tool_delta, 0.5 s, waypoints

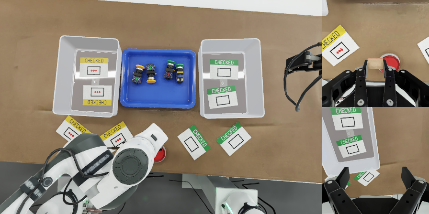R 390 480 125, 5 100 -2, 99 -5 -12, 88. L -65 692 -96, -2 100 -1, 100 2 -4, 35. Camera 805, 0 100 6, 100 0 0

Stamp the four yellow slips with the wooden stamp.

L456539536497502498465
